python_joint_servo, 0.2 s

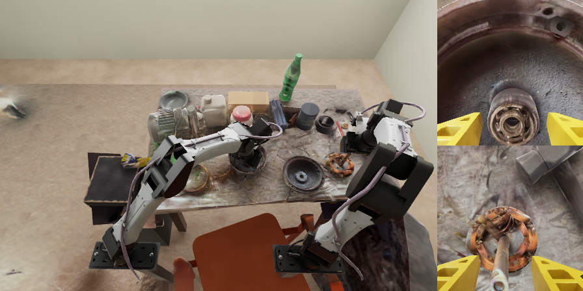R joints -31 101 78 -50 -5 -22, 342 -478 117, 31 -7 -95, -16 -99 3, 41. L joints -51 138 114 -49 -7 -21, 352 -114 29, 28 -15 -95, -49 -87 -1, 49. Camera -128 -23 835, 56 2 -83, 2 -100 -1
right.servo_j([-0.546, 1.756, 1.356, -0.866, -0.094, -0.376])
right.gripper.move(0.041)
left.servo_j([-0.896, 2.415, 1.997, -0.861, -0.123, -0.360])
left.gripper.move(0.049)

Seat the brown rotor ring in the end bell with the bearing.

right.servo_j([-0.546, 1.764, 1.436, -1.006, -0.089, -0.376])
right.gripper.move(0.042)
left.servo_j([-0.896, 2.385, 2.085, -0.977, -0.129, -0.360])
left.gripper.move(0.054)
